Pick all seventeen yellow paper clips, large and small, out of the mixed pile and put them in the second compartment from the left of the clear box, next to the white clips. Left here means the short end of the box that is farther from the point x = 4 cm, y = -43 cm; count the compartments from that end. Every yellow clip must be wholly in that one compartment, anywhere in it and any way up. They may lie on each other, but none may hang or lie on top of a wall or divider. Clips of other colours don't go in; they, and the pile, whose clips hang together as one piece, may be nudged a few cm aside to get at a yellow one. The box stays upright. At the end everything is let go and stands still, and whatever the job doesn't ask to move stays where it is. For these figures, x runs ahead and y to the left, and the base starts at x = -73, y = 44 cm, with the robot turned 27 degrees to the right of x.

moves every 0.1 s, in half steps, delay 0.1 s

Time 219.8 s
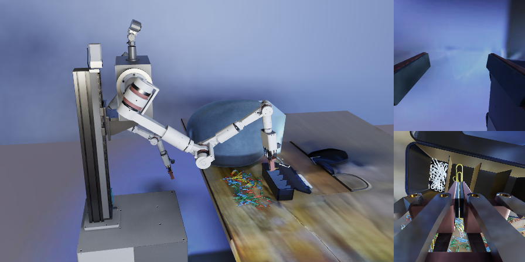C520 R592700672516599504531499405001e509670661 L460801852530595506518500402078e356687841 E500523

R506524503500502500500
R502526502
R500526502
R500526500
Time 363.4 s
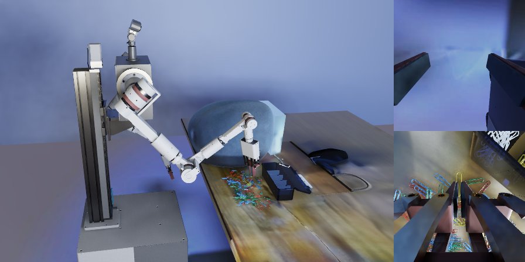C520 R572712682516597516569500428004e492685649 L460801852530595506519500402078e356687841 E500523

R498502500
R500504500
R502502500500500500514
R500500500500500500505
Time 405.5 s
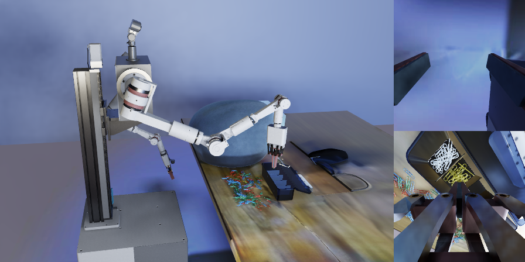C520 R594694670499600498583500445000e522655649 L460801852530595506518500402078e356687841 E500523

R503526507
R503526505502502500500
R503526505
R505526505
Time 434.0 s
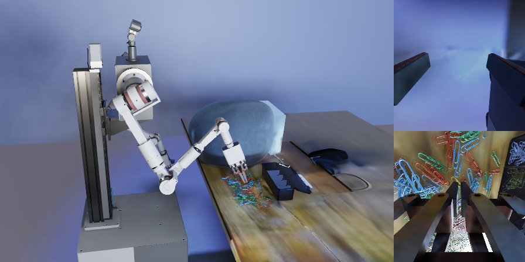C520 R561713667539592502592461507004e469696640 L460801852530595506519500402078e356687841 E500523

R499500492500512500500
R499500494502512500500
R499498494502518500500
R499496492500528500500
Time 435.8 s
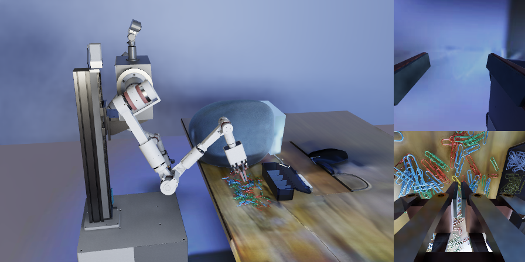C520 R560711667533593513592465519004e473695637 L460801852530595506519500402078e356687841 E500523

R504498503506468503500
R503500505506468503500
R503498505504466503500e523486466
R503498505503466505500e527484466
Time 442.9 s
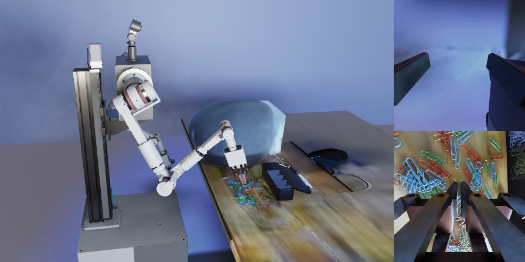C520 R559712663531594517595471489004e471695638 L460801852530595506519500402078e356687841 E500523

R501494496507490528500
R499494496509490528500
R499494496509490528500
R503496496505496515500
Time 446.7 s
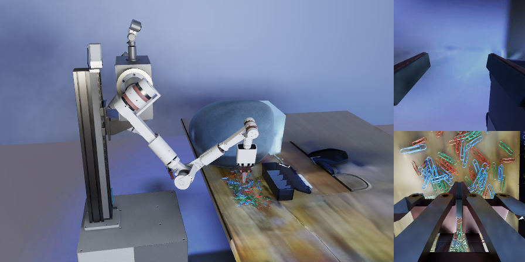C520 R558708661499596528600500502000e492685636 L460801852530595506519500402078e356687841 E500523

R525488509
R525488509498498500500
R523488508
R525488507498498500500
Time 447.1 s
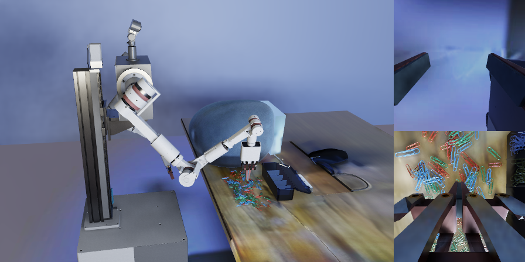C520 R563705663499596527600500503000e496682637 L460801852530595506519500402078e356687841 E500523

R525488507
R546470515496498499500
R569454523492496499500
R579446527492494499500
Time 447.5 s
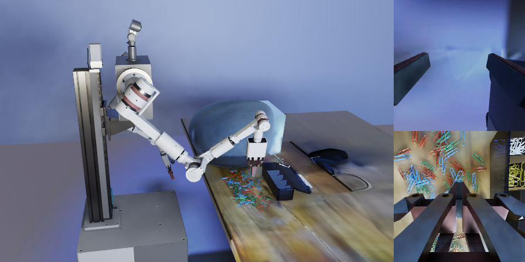C520 R571701665499597524600500505000e504676639 L460801852530595506518500402078e356687841 E500523

R579444526494494499500
R546466516
R511488504
hold
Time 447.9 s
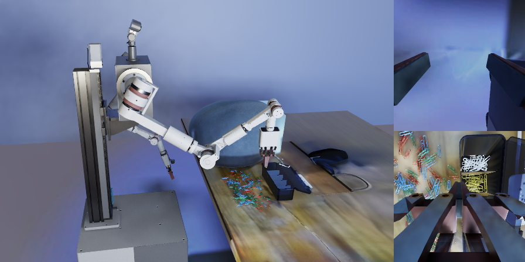C520 R584692669499598521600499508000e515665643 L460801852530595506518500402078e356687841 E500523

hold
hold
R511504504
R521508508498500502500
R523508508496498501500
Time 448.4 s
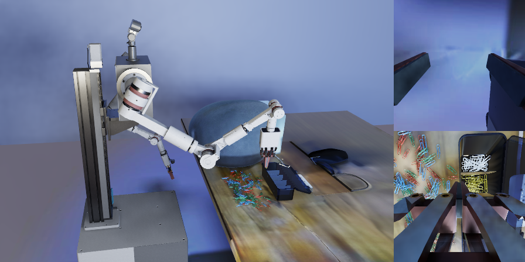C520 R585693670498598520600500508000e516664643 L460801852530595506519500402078e356687841 E500523

R525508509
R523508506
R523508506498498500500
R519506508
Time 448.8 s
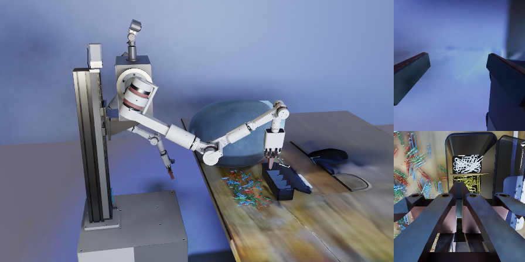C520 R590696671498598519600500509000e518661645 L460801852530595506519500402078e356687841 E500523

R509512504
R504522501
R502526500
R502528502
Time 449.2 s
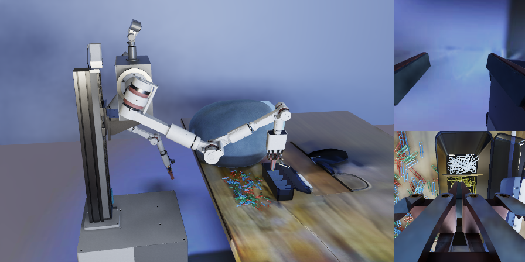C520 R593699672498598518600500510000e519661645 L460801852530595506519500402078e356687841 E500523

R502528502
R500518500
R500518500
R500526500
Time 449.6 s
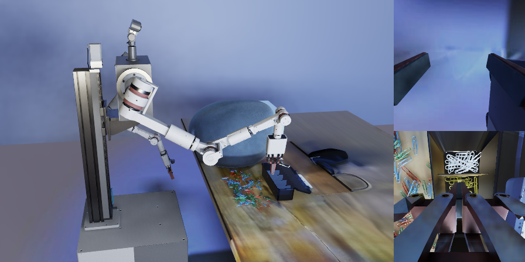C520 R593704672498598518600500510000e517662645 L460801852530595506519500402078e356687841 E500523

R498522500
R498508500498500500514
R500500500498500500510
R500462500500500500508
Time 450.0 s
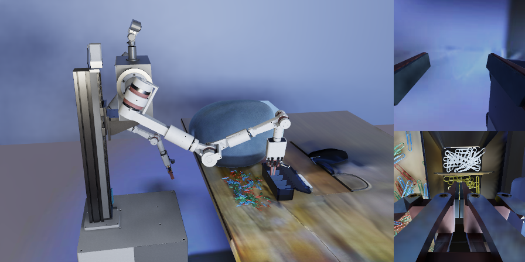C520 R593707672498598517600500510006e517663645 L460801852530595506519500402078e356687841 E500523

R500426500
R499416496
R492418490
R485422481500500500540
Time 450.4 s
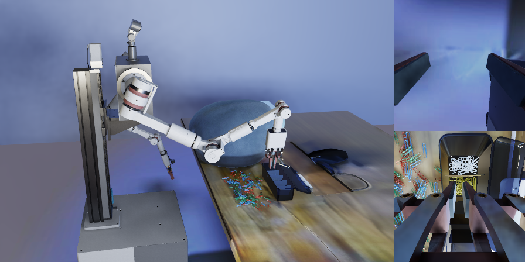C520 R592694672498599517599501511010e520659646 L460801852530595506519500402078e356687841 E500523

R480424476500500500540
R488456486500500498540e508488503
R501490496500500498538e501498508
R500500502500500500525
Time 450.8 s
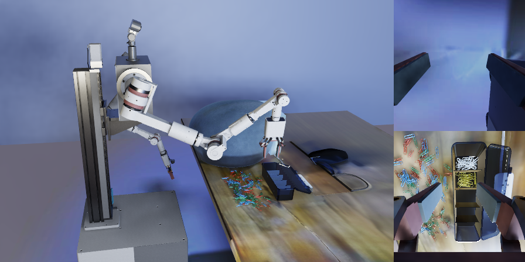C520 R589681668498599517599500510053e523655645 L460801852530595506519500402078e356687841 E500523

R500498500500500500513
hold
hold
hold
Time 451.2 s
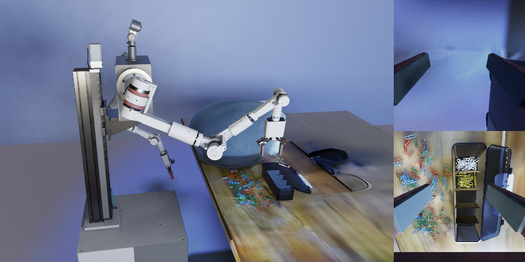C520 R589681668498598517599500510077e522655645 L460801852530595506519500402078e356687841 E500523

hold
hold
hold
hold
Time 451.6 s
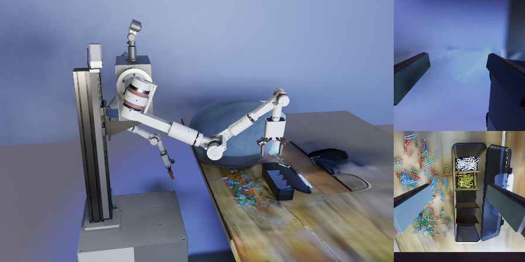C520 R589681668498598517599500510077e522655645 L460801852530595506519500402078e356687841 E500523

hold
hold
hold
hold
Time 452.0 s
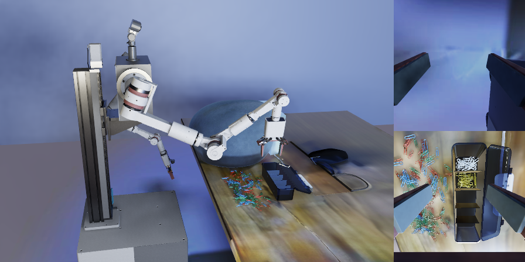C520 R589681668498598517599500510077e522655645 L460801852530595506519500402078e356687841 E500523

hold
hold
hold
hold
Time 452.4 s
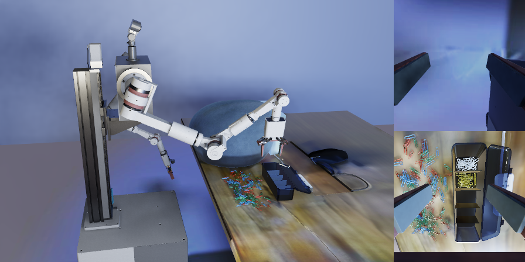C520 R589681668498598517599500510077e522655645 L460801852530595506519500402078e356687841 E500523

done
